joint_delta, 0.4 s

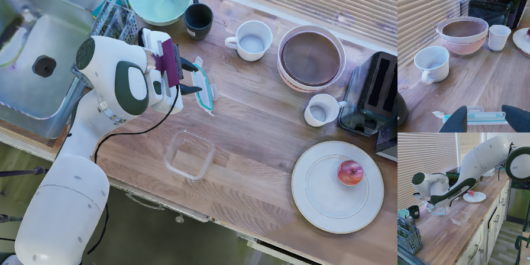R joints 0 22 4 -97 -51 126 140, 732 -65 157, 33 -56 -76, -87 -49 -2, 50. Camera 384 -196 1148, 21 7 -97, 33 -94 0

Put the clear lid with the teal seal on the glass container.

R498495503502507483490494
